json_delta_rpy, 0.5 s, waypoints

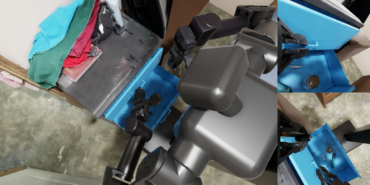R 219 -226 16, 0 0 -100, 53 85 0, 26. L 304 -34 -139, 46 -61 -64, -82 -1 -58, 15. Camera 135 201 835, 16 -21 -96, -79 -61 0

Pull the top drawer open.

{"right": {"position": {"x": 0.0, "y": -0.1, "z": -0.2}, "rotation": {"roll": -0.1, "pitch": 0.0, "yaw": 0.0}, "grip": 0.00}, "left": {"position": {"x": -35.8, "y": -1.1, "z": -0.9}, "rotation": {"roll": -0.2, "pitch": 0.5, "yaw": -0.4}, "grip": 0.04}}
